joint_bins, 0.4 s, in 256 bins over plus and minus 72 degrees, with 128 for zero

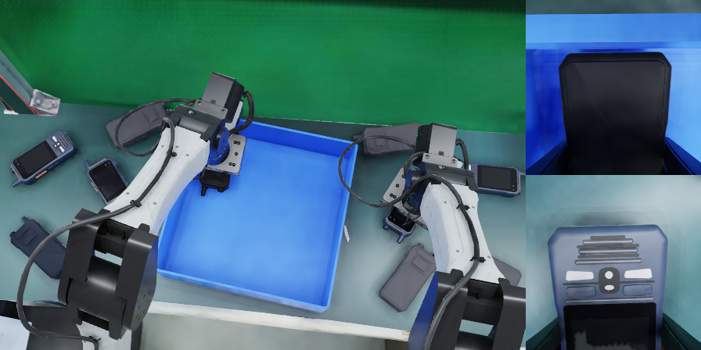R joints -8 107 69 -42 5 23, 366 -278 23, 16 -12 -98, -52 -85 2, 54. L joints -17 123 94 -49 -1 -8, 437 78 34, 21 -4 -98, -17 -99 0, 54. Camera 99 -20 949, 32 2 -95, 5 -100 0

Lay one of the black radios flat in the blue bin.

128 126 132 123 128 128 99 128 128 126 130 128 128 132
